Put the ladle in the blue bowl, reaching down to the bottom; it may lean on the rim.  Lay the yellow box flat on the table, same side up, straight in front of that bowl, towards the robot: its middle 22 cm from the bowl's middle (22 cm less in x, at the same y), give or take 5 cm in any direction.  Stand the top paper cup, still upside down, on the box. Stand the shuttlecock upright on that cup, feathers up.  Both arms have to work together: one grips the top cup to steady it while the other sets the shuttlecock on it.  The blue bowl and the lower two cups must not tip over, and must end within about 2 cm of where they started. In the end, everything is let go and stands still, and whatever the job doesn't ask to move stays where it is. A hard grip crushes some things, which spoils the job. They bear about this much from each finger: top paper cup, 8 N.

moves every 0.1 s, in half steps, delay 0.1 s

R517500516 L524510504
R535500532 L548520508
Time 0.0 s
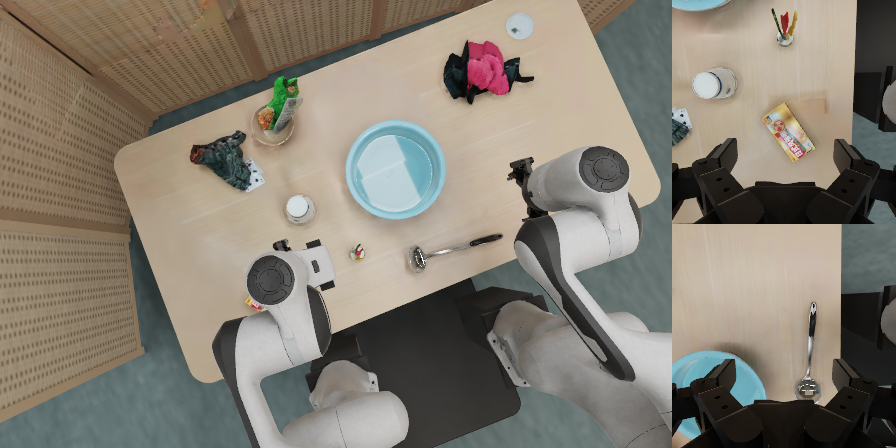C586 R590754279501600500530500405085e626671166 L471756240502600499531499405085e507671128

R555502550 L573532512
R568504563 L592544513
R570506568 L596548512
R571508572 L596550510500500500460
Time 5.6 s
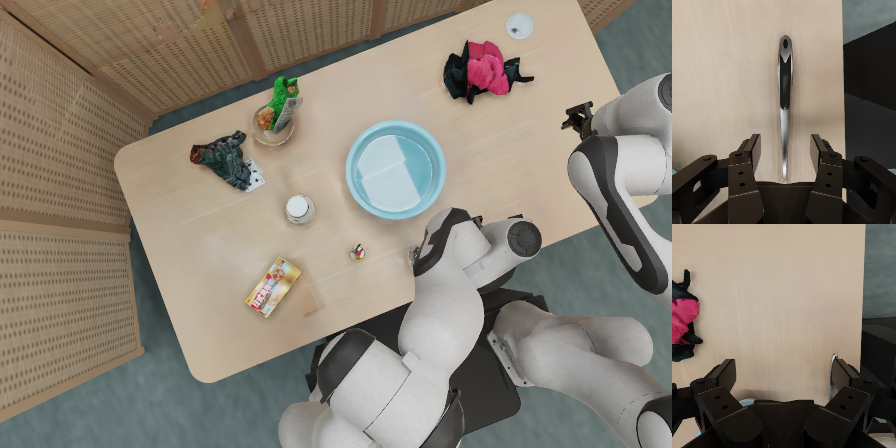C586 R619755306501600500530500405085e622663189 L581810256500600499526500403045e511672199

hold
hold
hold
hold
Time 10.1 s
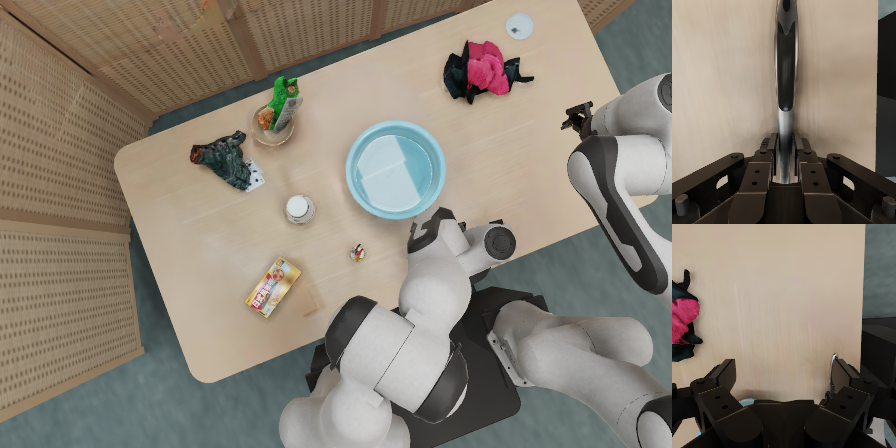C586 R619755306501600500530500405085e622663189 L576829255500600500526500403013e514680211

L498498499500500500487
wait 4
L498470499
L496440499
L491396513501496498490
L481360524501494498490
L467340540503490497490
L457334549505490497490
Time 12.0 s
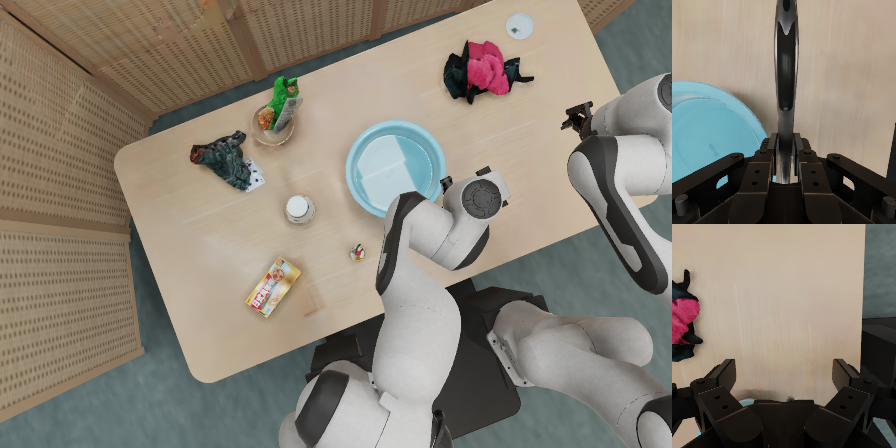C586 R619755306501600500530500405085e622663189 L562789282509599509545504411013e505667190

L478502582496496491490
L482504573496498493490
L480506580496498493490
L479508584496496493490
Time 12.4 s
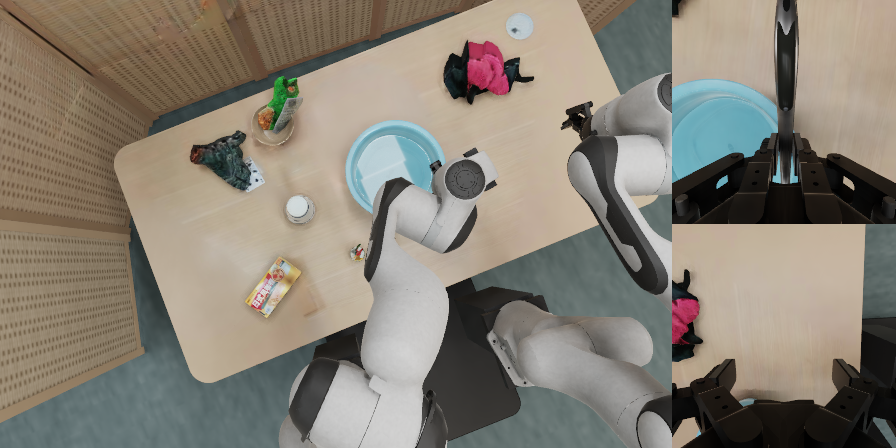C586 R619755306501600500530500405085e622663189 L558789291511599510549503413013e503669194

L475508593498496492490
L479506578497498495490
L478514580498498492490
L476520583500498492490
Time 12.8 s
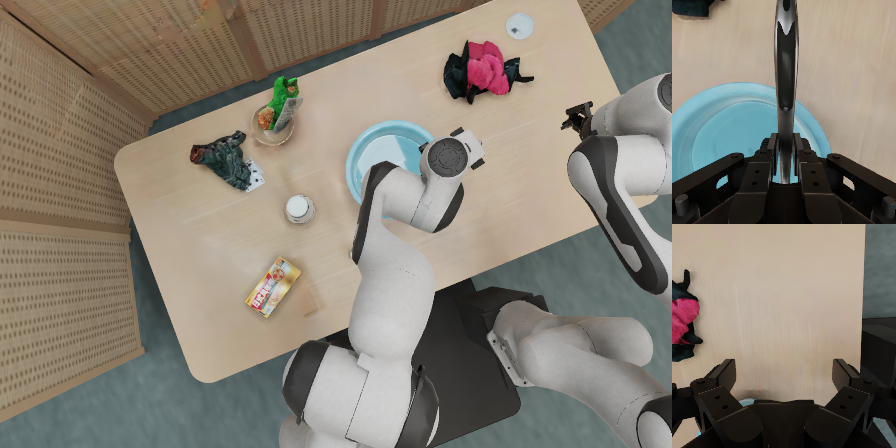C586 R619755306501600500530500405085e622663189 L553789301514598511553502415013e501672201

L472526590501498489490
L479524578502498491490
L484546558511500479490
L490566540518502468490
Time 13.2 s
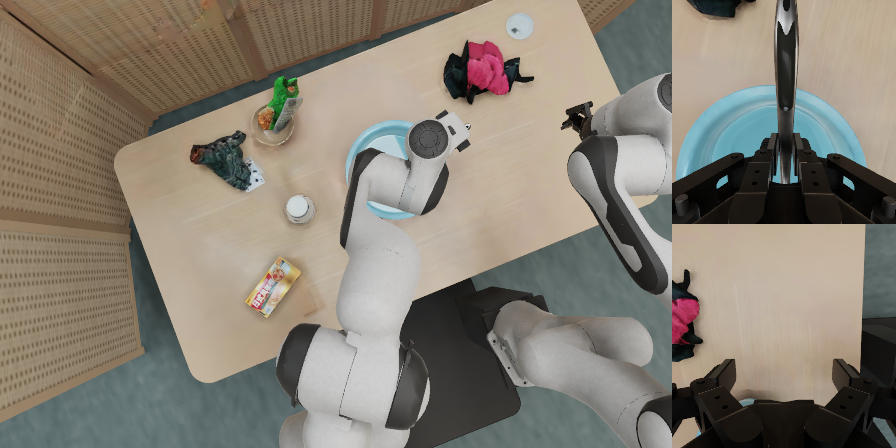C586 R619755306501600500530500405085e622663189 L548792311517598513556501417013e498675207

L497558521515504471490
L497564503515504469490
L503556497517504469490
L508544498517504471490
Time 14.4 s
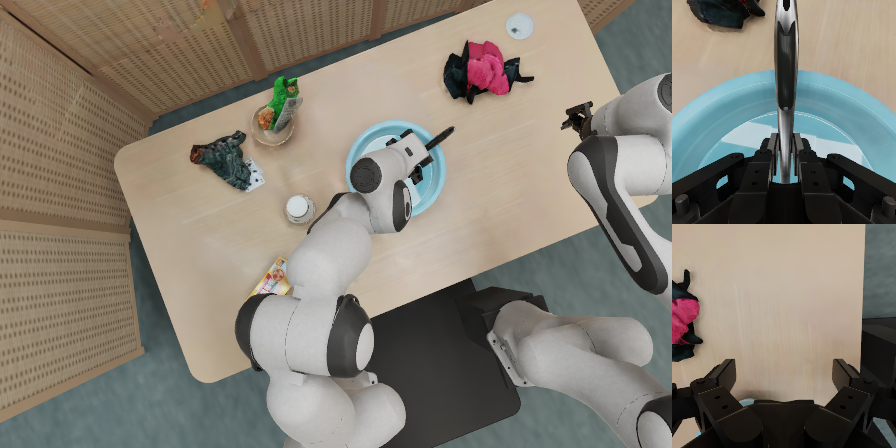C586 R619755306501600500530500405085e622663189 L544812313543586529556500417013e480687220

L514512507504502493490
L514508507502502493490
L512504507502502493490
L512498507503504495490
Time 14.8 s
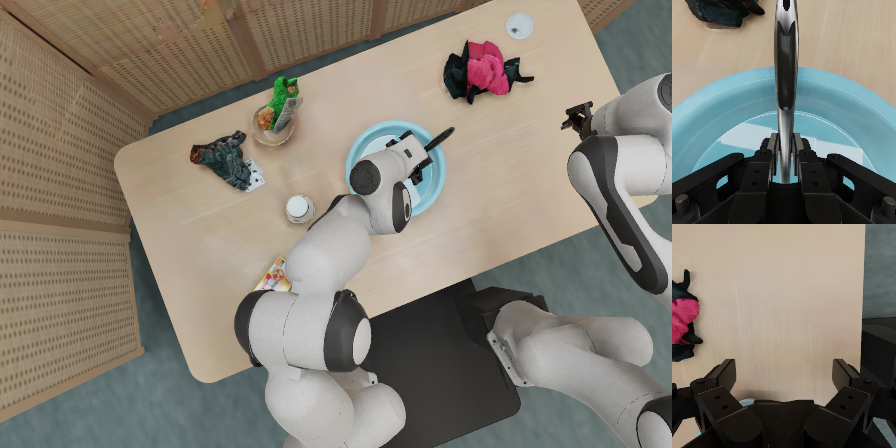C586 R619755306501600500530500405085e622663189 L544813313543585529556500417013e479689221

L510496508503504495490
L511494510503502495490
L511494510503502495490
L508496508
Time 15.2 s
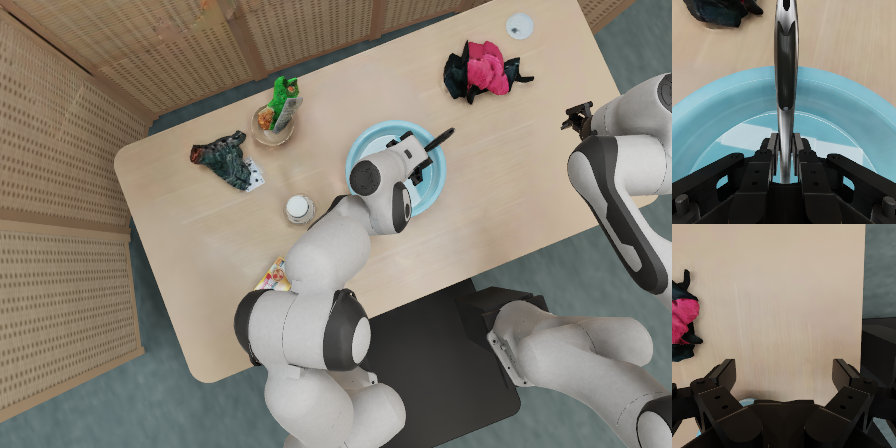C586 R619755306501600500530500405085e622663189 L545814313544585530556500417013e479689221

L506498507
L504500507
L502500506
hold
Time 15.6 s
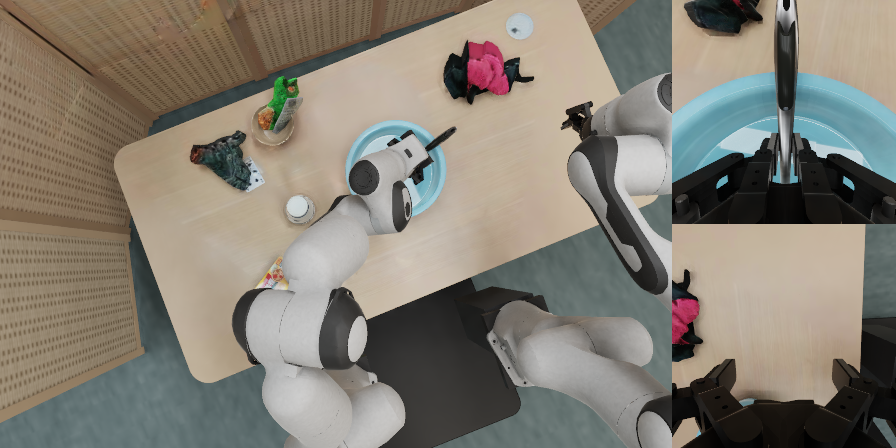C586 R619755306501600500530500405085e622663189 L546813314545584530555500417013e478690221

hold
hold
hold
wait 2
L499500498500500500527
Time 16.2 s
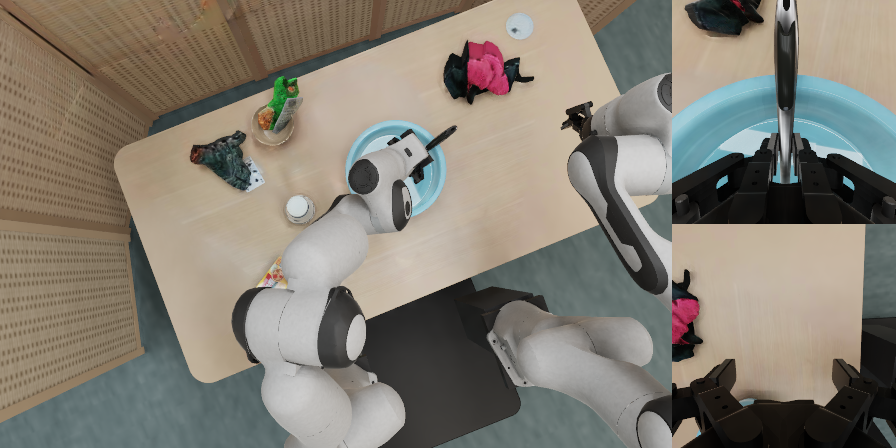C586 R619755306501600500530500405085e622663189 L546813315546584530555500417013e478690222

L499500498500500500527
L499500498500500500526
L499500498498500501518
L498500499498500501509
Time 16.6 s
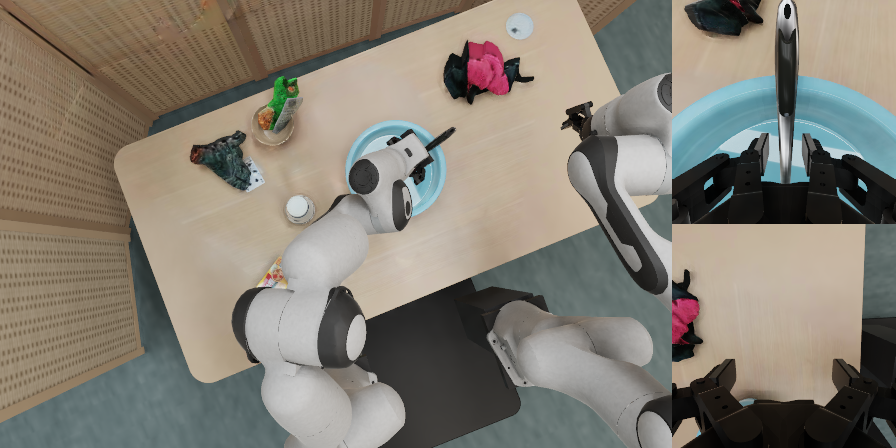C586 R619755306501600500530500405085e622663189 L546813314546584530555500417035e478690222

hold
hold
hold
hold
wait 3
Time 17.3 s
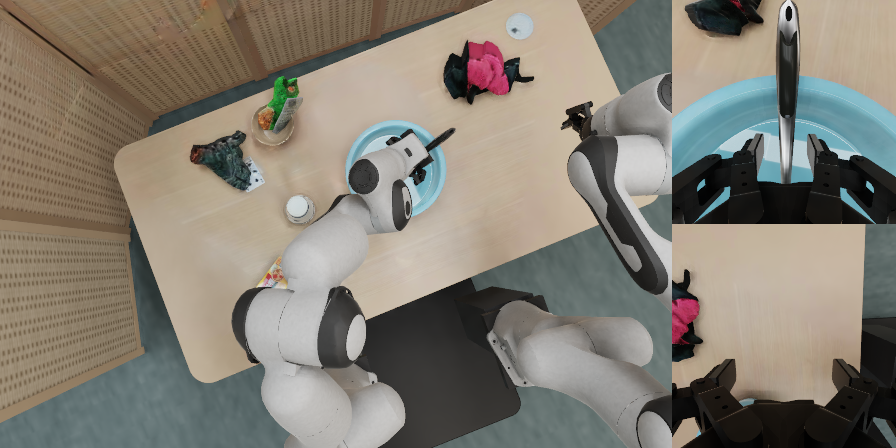C586 R619755306501600500530500405085e622663189 L546813314546584530555500417040e478690222

hold
L492472494
L487442491
L471402485
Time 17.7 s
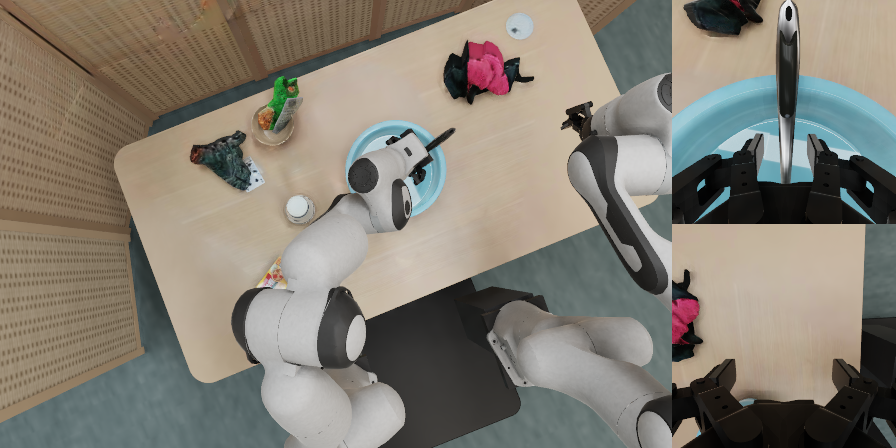C586 R619755306501600500530500405085e622663189 L546812315546584529555499417040e477689221

L456372474499500504500
L430394463495498512500
L411426453492496517500
L400460450489494520500
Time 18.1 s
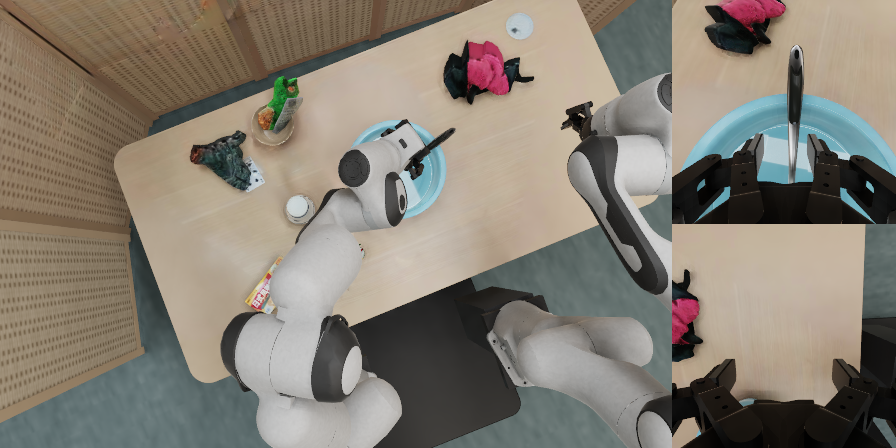C586 R619755306501600500530500405085e622663189 L540796315546584529556498417040e476681211

L422482456490496517500
L425490460490496515500
L424490462490496515500
L414488463488494518500
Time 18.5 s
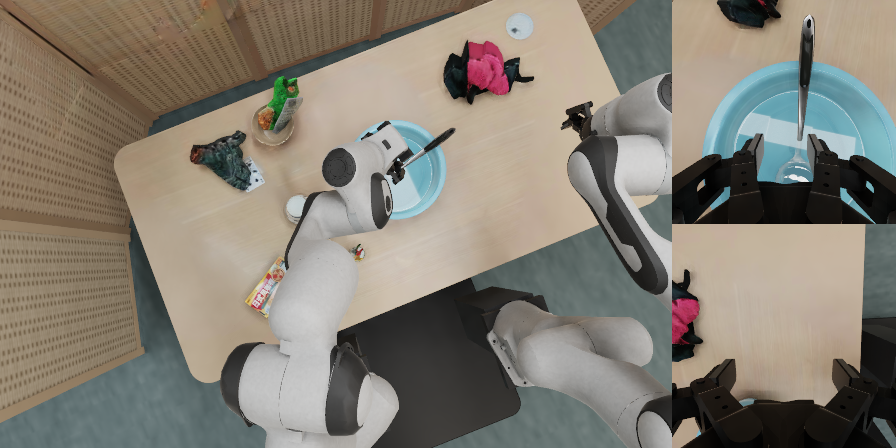C586 R619755306501600500530500405085e622663189 L528792310540588525558497418040e479674202

L425490468491494515500
L420488470492494517540
L415490467490494517540
L406488465488494518540
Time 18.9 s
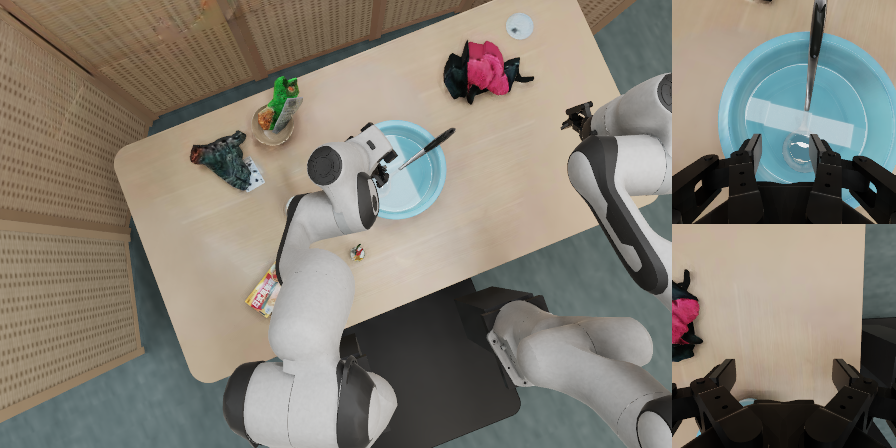C586 R619755306501600500530500405085e622663189 L517790307534592521560496420048e481671197

L420490471492494517533
L416490473492496517525
L414490471491496519516
L404490467489496520508
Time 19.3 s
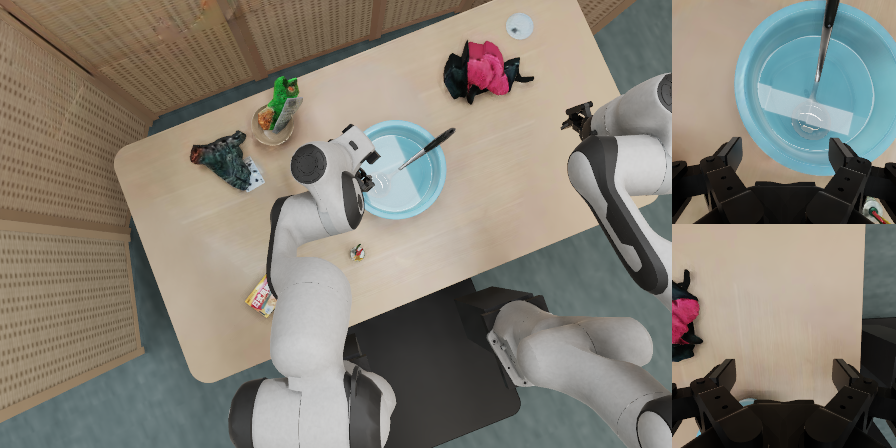C586 R619755306501600500530500405085e622663189 L504788303528595516563494423085e484669192

L419490474490496517500
L418490470490496517500
L417492466489494520500
L409494460487494520500
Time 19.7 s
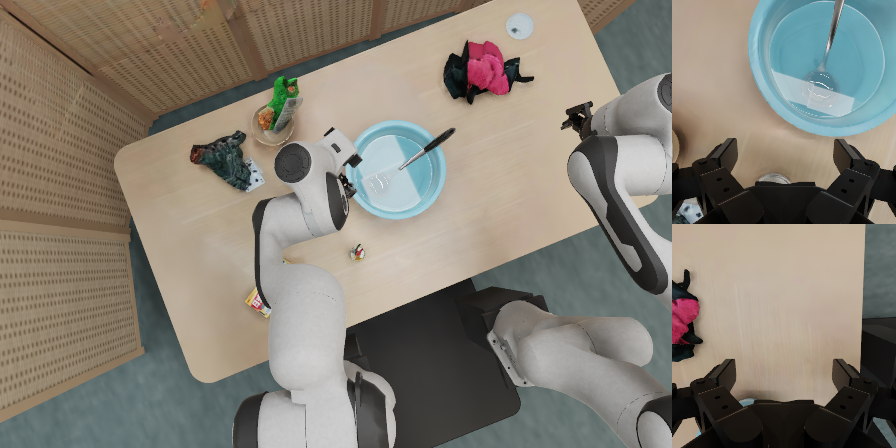C586 R619755306501600500530500405085e622663189 L493787299523597512564494424085e485667190

L425496468489494520500
L429504457489494520500
L434510447489492520500
L433518433487492520500
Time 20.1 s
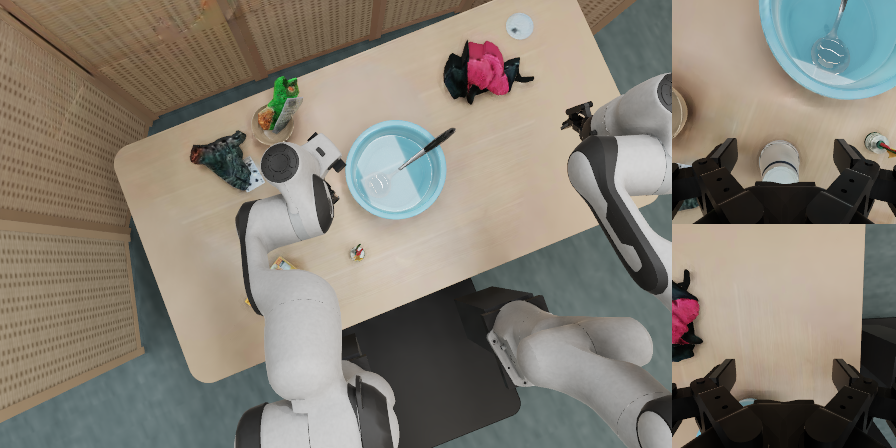C586 R619755306501600500530500405085e622663189 L482787294516599506566494425085e486667188

L442516439489492520500
L449522431489492520500
L455528423489492520500
L456534412487492522500
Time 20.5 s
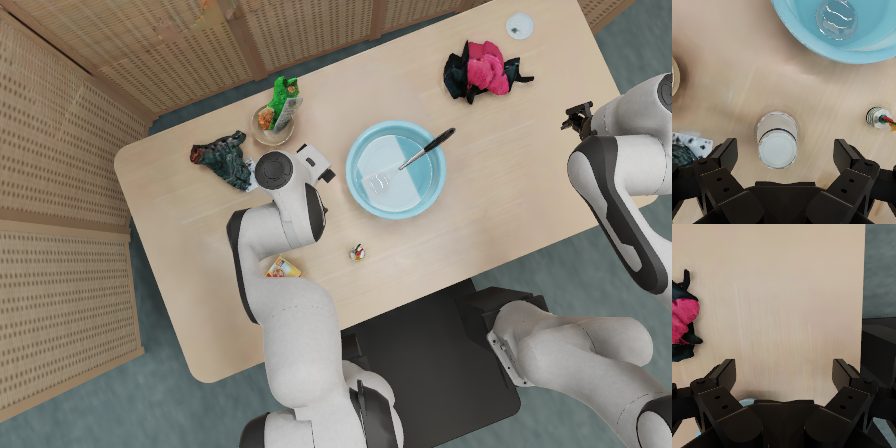C586 R619755306501600500530500405085e622663189 L475790286510600500569494428085e488666186

L462528425491494519500
L461528423491494519500
L461528421491494521500
L457534414490492523500
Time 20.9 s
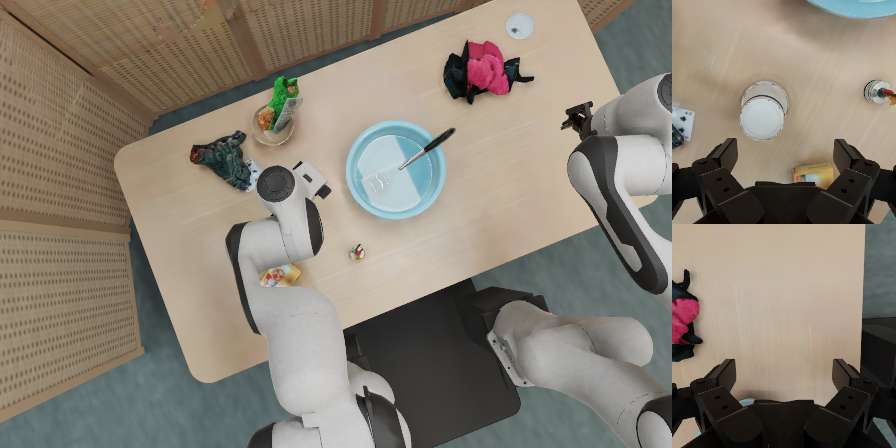C586 R619755306501600500530500405085e622663189 L470794275504600494571493430085e490665183

L463528429493494520500
L463530429495494520500
L460530428495494520500
L456536419493494520500
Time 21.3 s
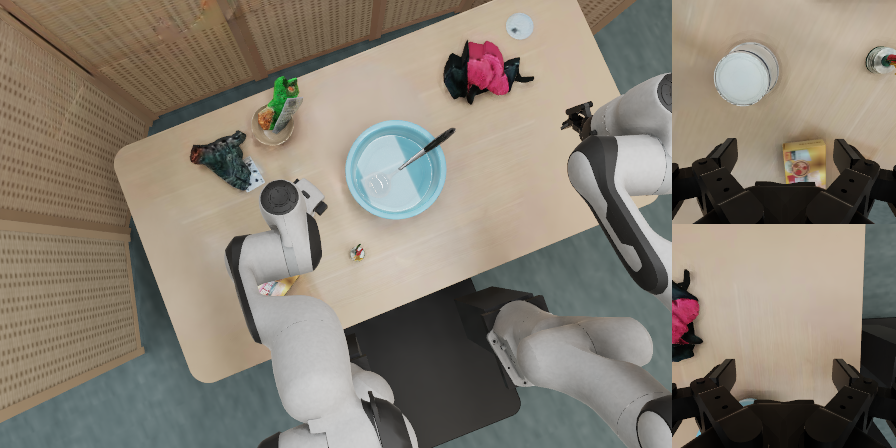C586 R619755306501600500530500405085e622663189 L466799264498599487574493433085e492664181

L464530433494496518500
L464530433494496518500
L463532431495496520500
L459536424495494520500
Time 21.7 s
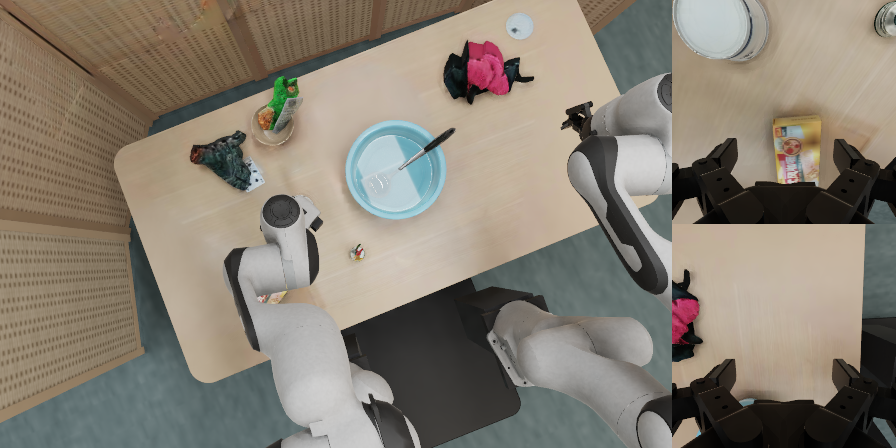C586 R619755306501600500530500405085e622663189 L461803253492598480576493435085e493664180

L467530436496496518500
L467534436498496517500
L468534442498498515500
L471536446498498515500
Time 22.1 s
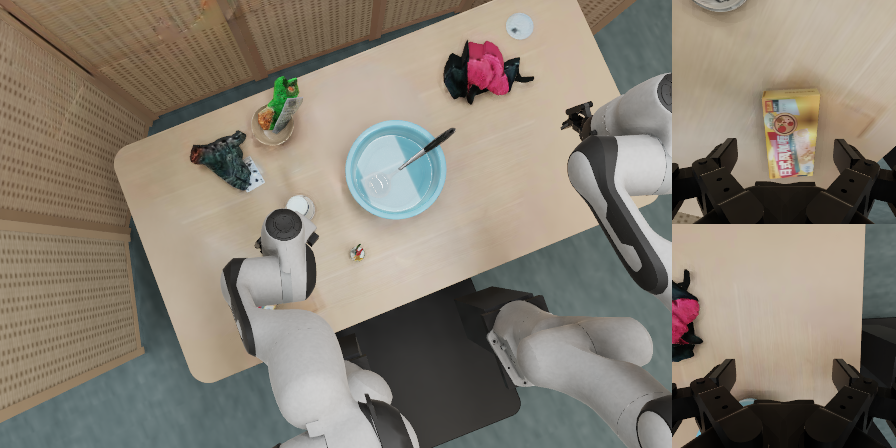C586 R619755306501600500530500405085e622663189 L456809241485595474578496437085e493664180

L475534453499498513500
L483532467503498510500
L491534480503498505500
L493536489
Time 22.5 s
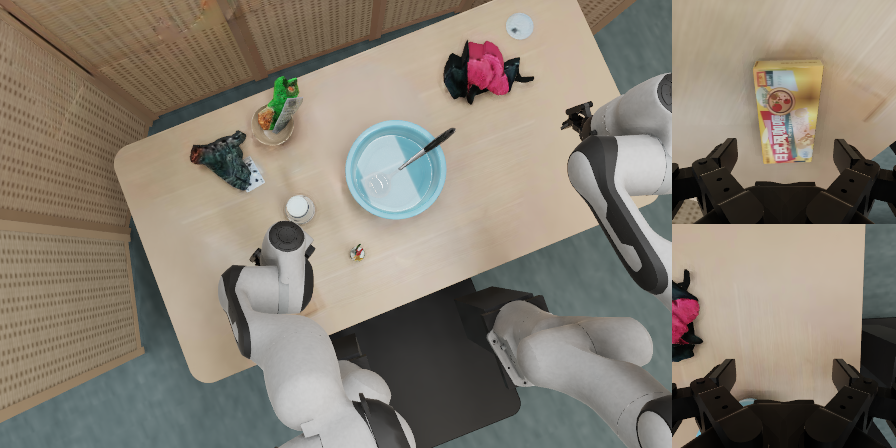C586 R619755306501600500530500405085e622663189 L452811234480594471579498438085e492664180

L497536497
L498536499
L500536500
L500536500
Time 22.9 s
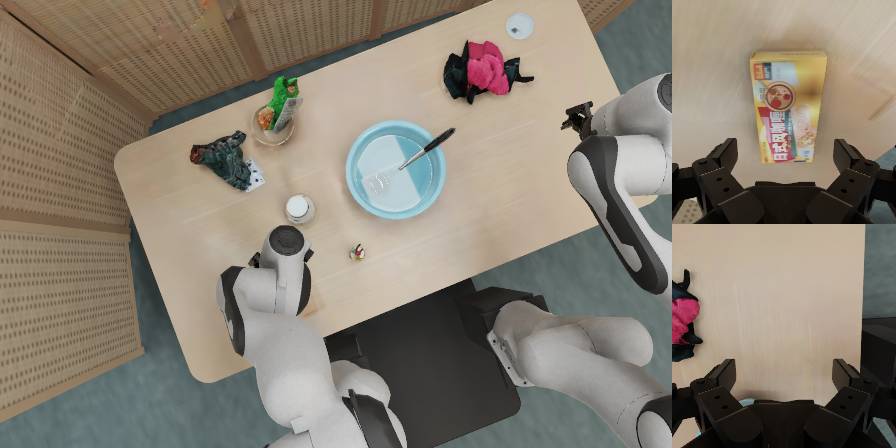C586 R619755306501600500530500405085e622663189 L451814232479593471579499439085e489664181

L502534499
L502530501
L505524505
L506520507
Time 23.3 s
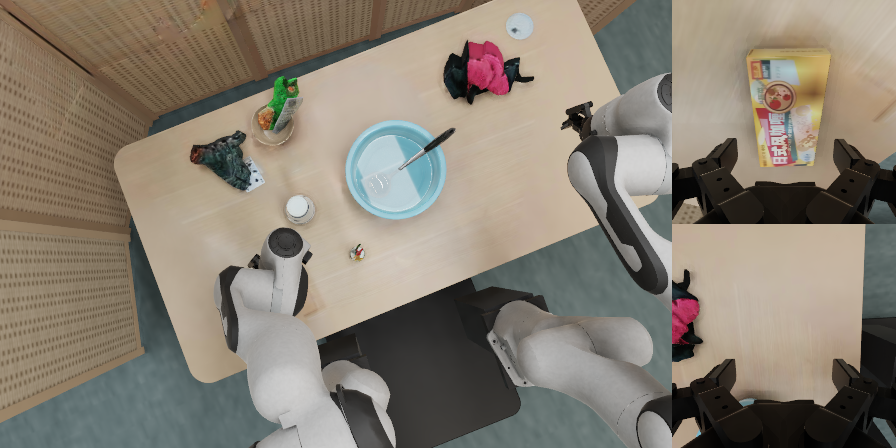C586 R619755306501600500530500405085e622663189 L450817231479593470579498439085e486665182

L504516509506500500500
L504514509506502500500
L504514509506502500500
L505514505
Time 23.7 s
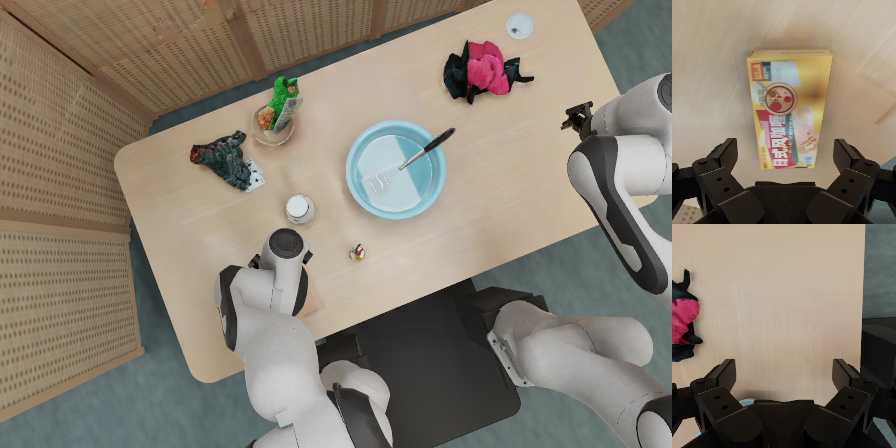C586 R619755306501600500530500405085e622663189 L450817231478593471579500439085e485665182

L504510501
L504506499
hold
hold
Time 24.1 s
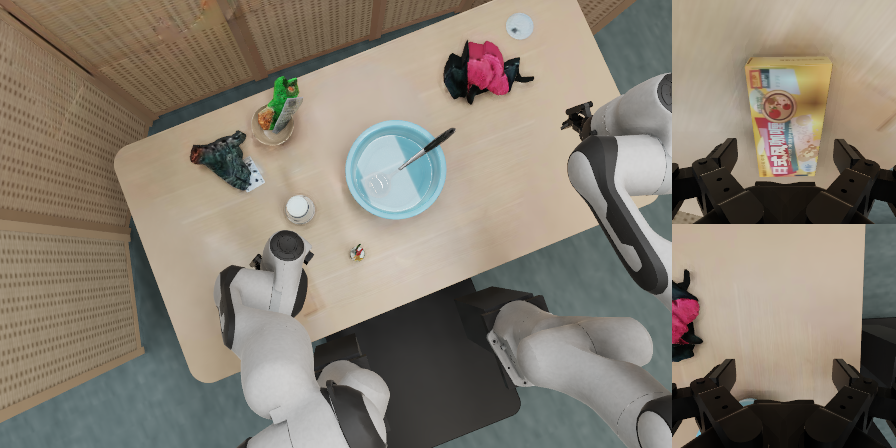C586 R619755306501600500530500405085e622663189 L451819232479594473579500439085e483666183

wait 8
L499510496
L498524492
L497534490
L499544490
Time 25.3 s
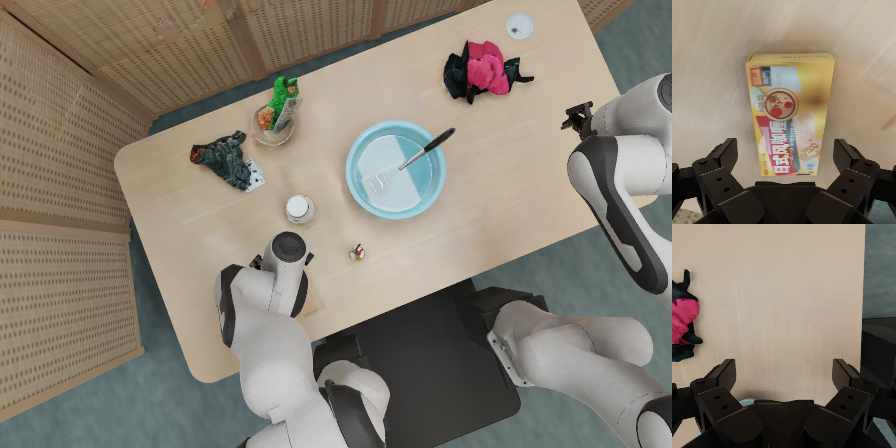C586 R619755306501600500530500405085e622663189 L450820231477594473578502438085e482666183

L502546491498496494500
L503544495498496494500
L502538499500496494500
L500534506
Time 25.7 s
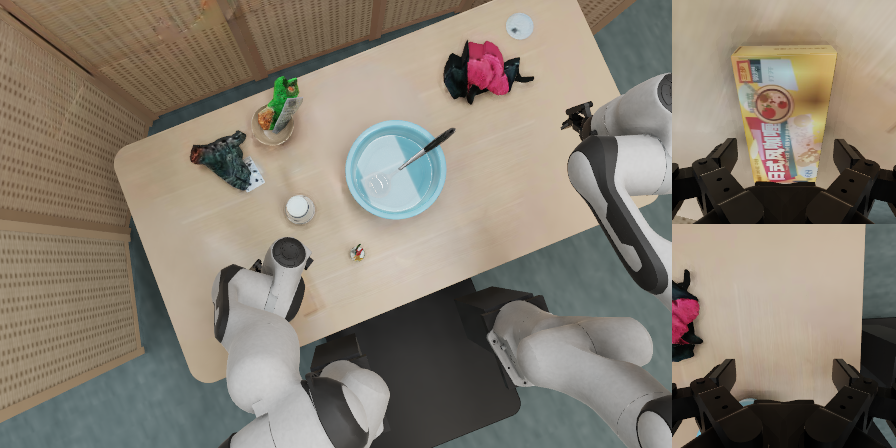C586 R619755306501600500530500405085e622663189 L450824228477594473579501438085e477668185

L498530507
L498530507
L498526509
L501522510
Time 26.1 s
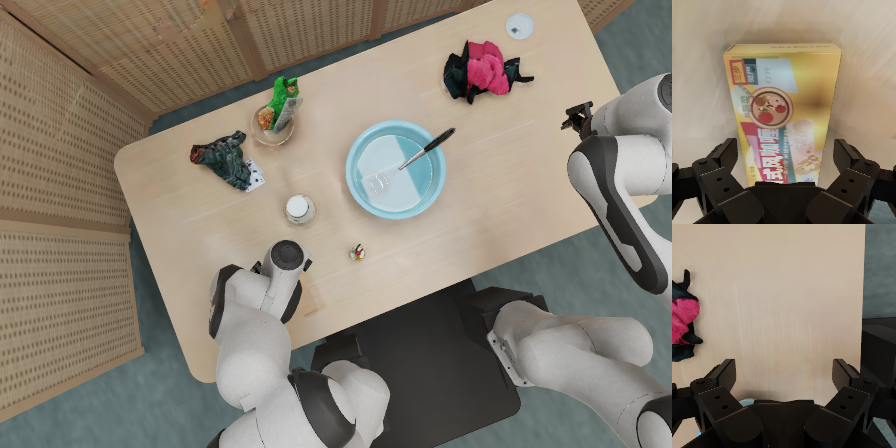C586 R619755306501600500530500405085e622663189 L449827227478594473579501439085e473669186

L501516510
L501514510
L499510511
L499510511
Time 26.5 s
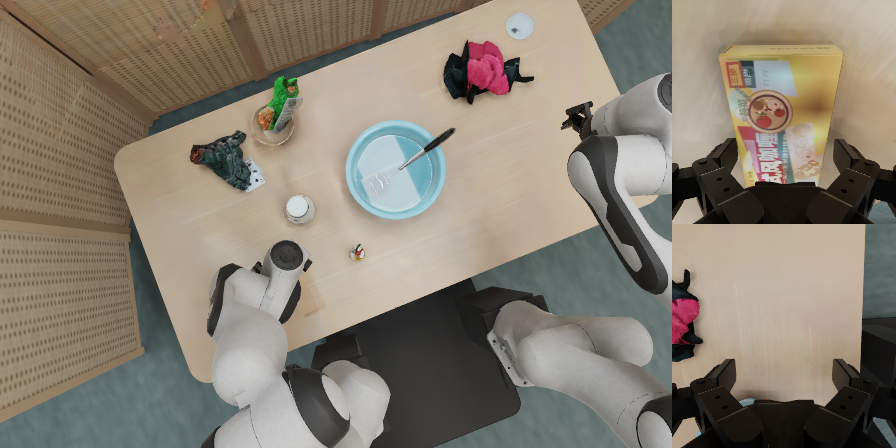C586 R619755306501600500530500405085e622663189 L449829227478594473579501439085e471670187

L501510510
L502508506
L501506502
hold
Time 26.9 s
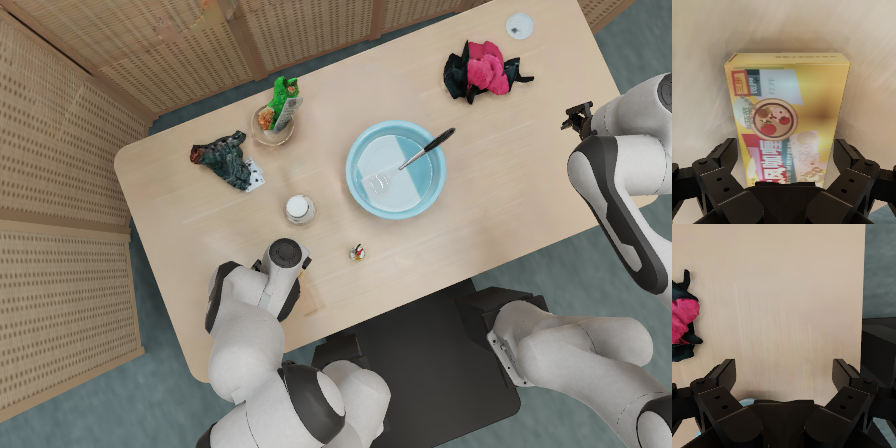C586 R619755306501600500530500405085e622663189 L449830229480594474579500439085e470671188

hold
L498496499
L498496499
L499496498
L499496498
L499496498
L499496498
L499496498
L499496498499502502460
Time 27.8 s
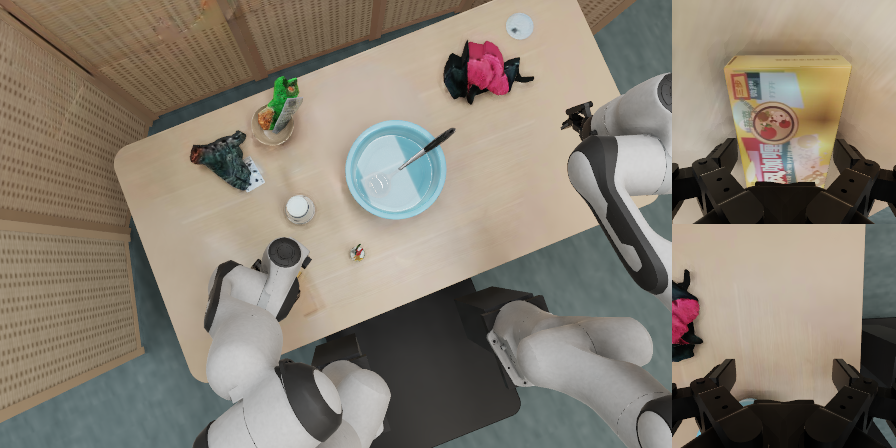C586 R619755306501600500530500405085e622663189 L449830229480594473580500439085e469671189

L499496498499502502460
L499496498498502501460
L498496499498500501460
L498498499500500500460
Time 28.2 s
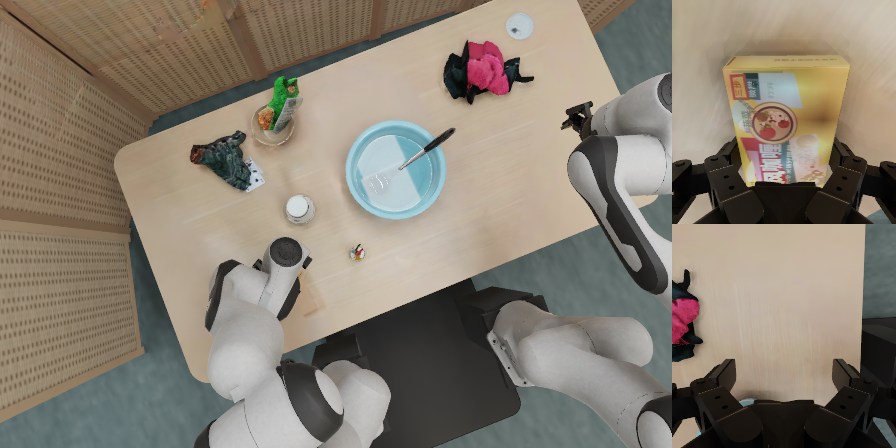C586 R619755306501600500530500405085e622663189 L449830229479594473579500439072e469671189

L498498499500500500460
L499498498500500500460
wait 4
L499470498
L502442499
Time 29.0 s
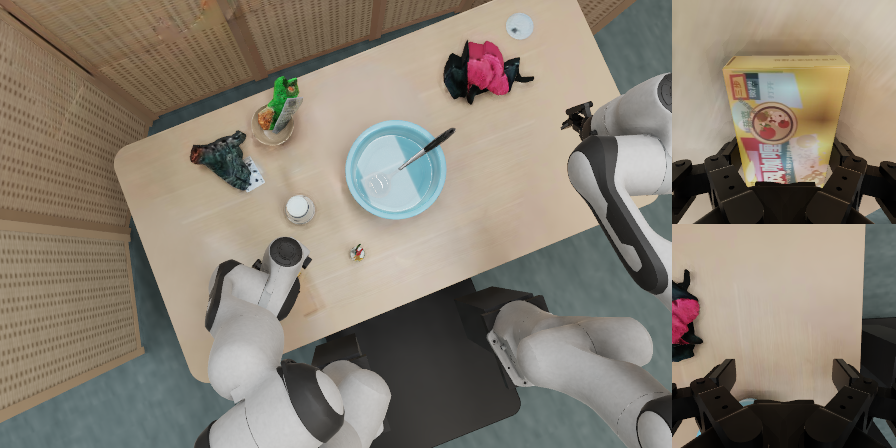C586 R619755306501600500530500405085e622663189 L449830229479594473579500439072e471670188

L504396499500508500490
L503360497501518502490
L502334491502524506490
L501322487503530510490
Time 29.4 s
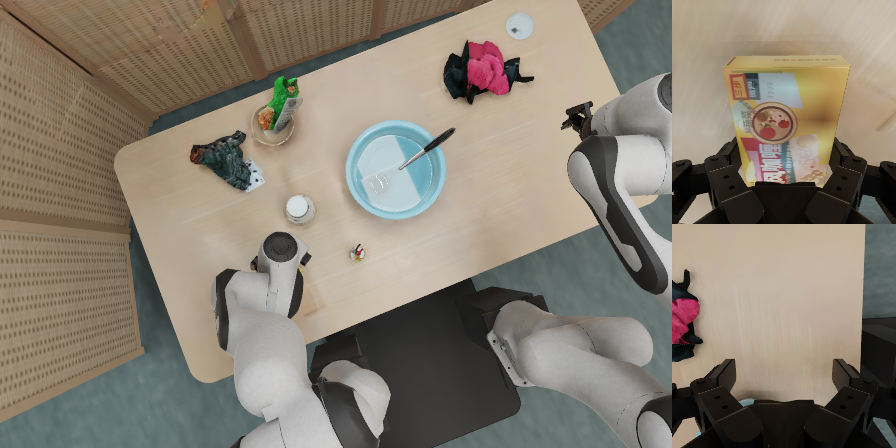C586 R619755306501600500530500405085e622663189 L451818231483595473578496438072e484666181

L510318489503532510490
L519320493504534509490
L550342503503534505490
L579362510505536503490
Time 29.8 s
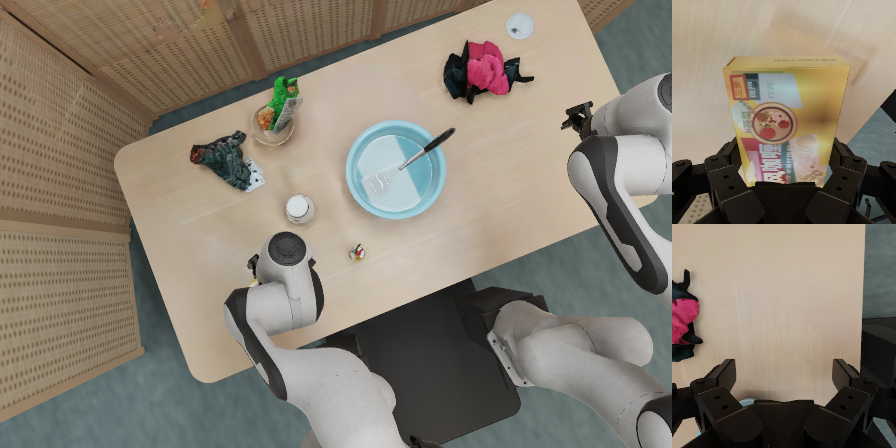C586 R619755306501600500530500405085e622663189 L452793231476594475569498428072e512664163

L599410515504532499490
L604448518504528499490
L600474519501524498490
L576494515501518496490
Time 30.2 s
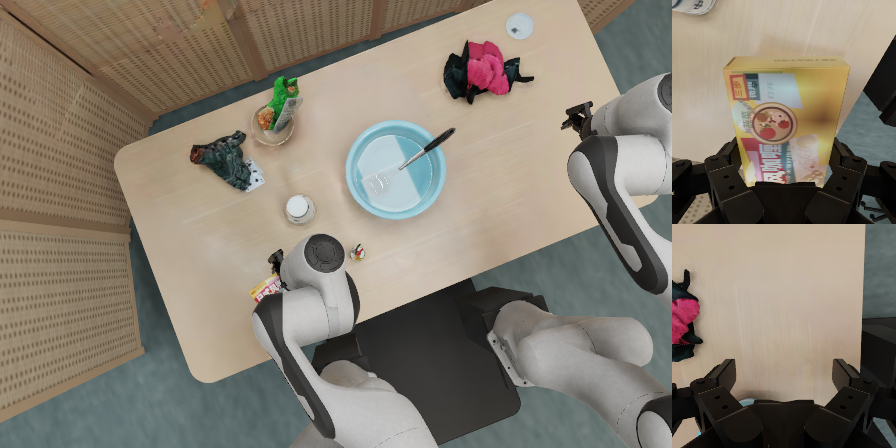C586 R619755306501600500530500405085e622663189 L465778233470593480558501418072e524669145

L576502515499516496490
L579504518499514496490
L592502521499516496490
L580500520499512498490
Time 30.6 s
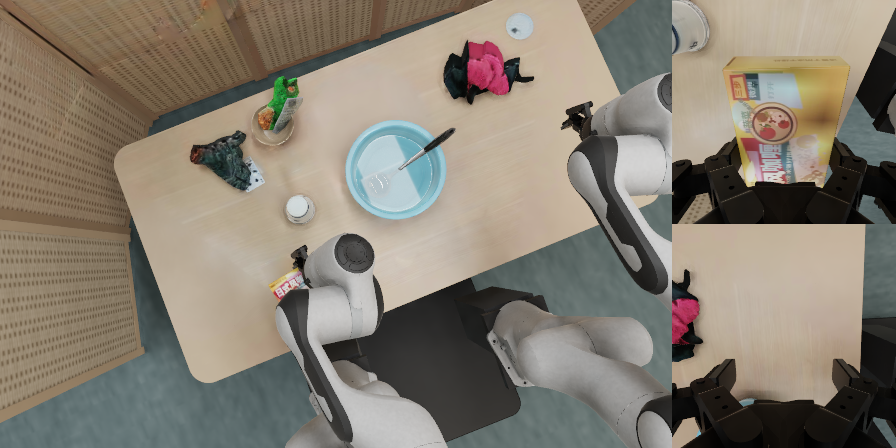C586 R619755306501600500530500405085e622663189 L476778235470594483550500413072e524670140

L585496525501512498490
L588496526501512498490
L597496530501512498490
L583496526499510498490
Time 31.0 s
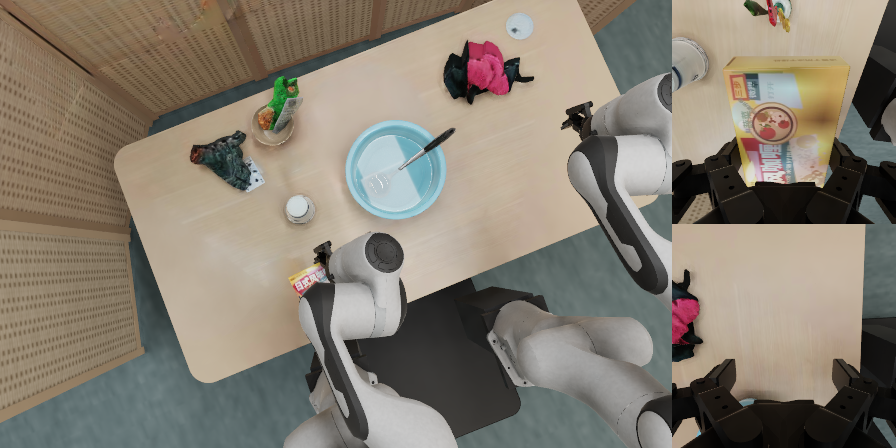C586 R619755306501600500530500405085e622663189 L488778238468594485544501410072e524671138

L588498526499510496490
L595502529497512497490
L603504531497512495490
L590504528497510495490
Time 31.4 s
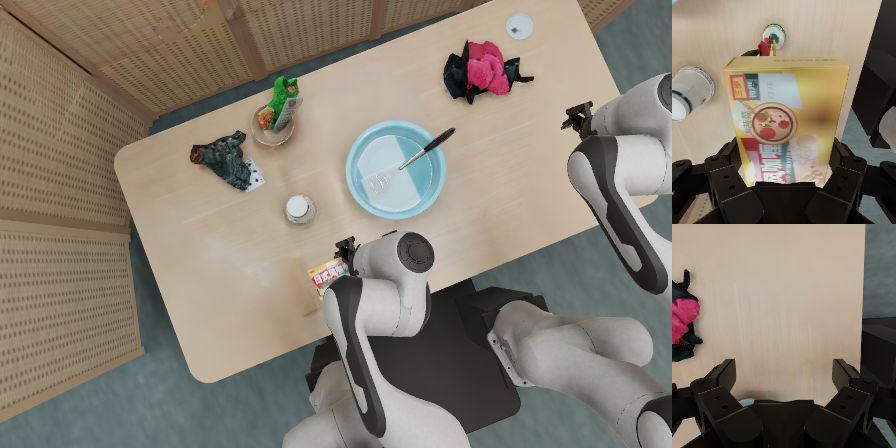C586 R619755306501600500530500405085e622663189 L499777240466593489537502407072e523671137

L594504527497510495490
L598504528496510493490
L607504530496512493490
L593506525496510493490
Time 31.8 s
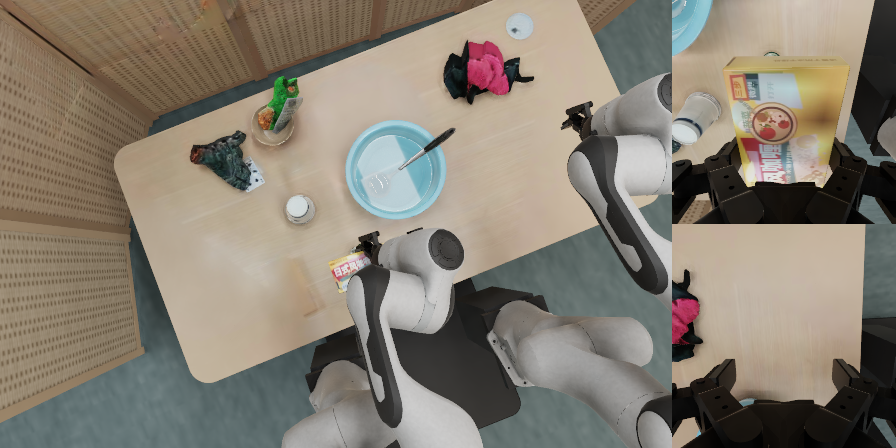C586 R619755306501600500530500405085e622663189 L510777243465593491531502405072e522670140

L596506526496510493490
L600506527497510495490
L607504530497512495490
L592504525495510495490
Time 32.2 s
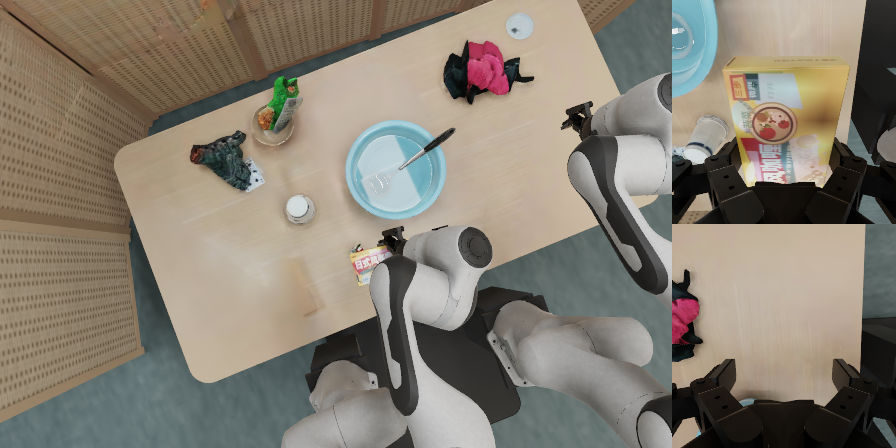C586 R619755306501600500530500405085e622663189 L522777246465593493525502403072e521668144

L592508527495512495490
L591514530495512497490
L598518534495514497490
L583516532497512495490
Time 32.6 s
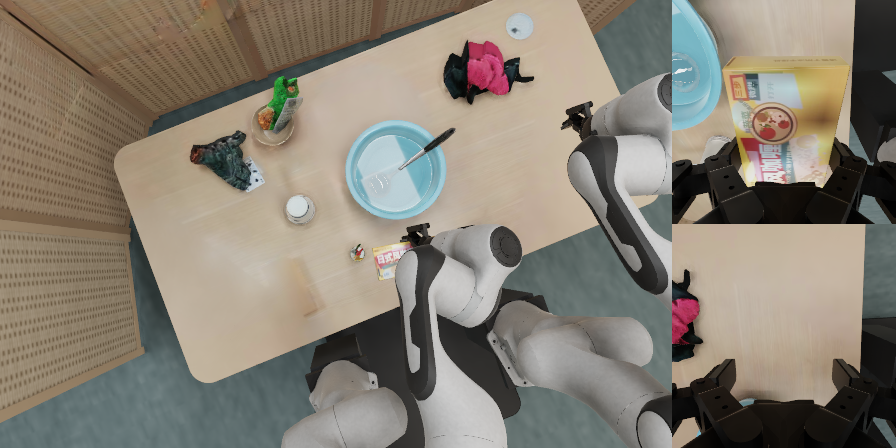C586 R619755306501600500530500405085e622663189 L535778248464593495518502402072e520667149

L577536533497514495490
L569556534496516493490
L571574535496518493490
L563566529496512491490
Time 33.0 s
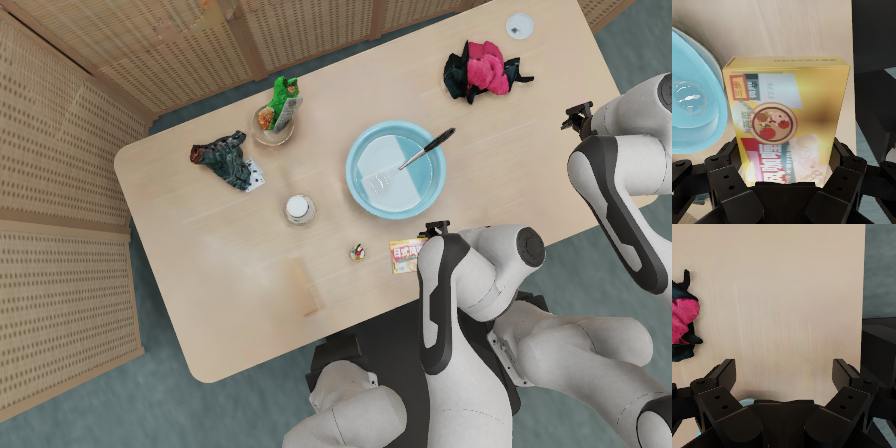C586 R619755306501600500530500405085e622663189 L544784251461592499508503400072e517665161

L558576524494512487490
L549584522494510485490
L544598519494512485490
L543586513493508483490
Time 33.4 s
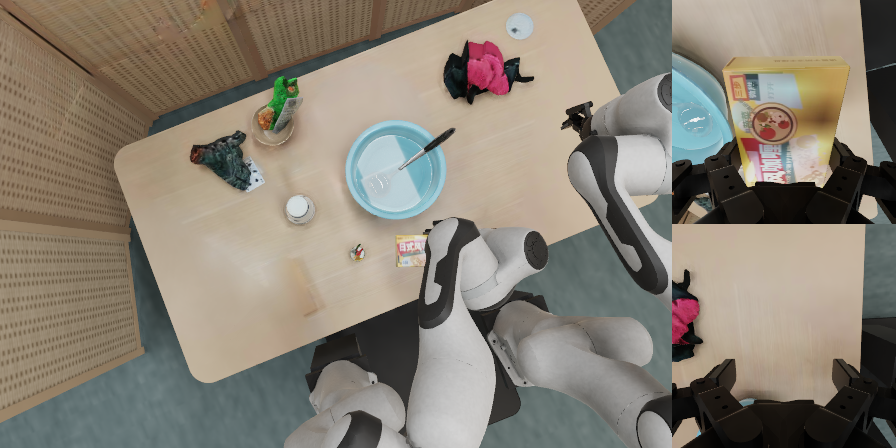C586 R619755306501600500530500405085e622663189 L547792253459591503501503400072e511665176

L544594509492508484490
L541600508492510486490
L539606508494512487490
L537592507495508489490
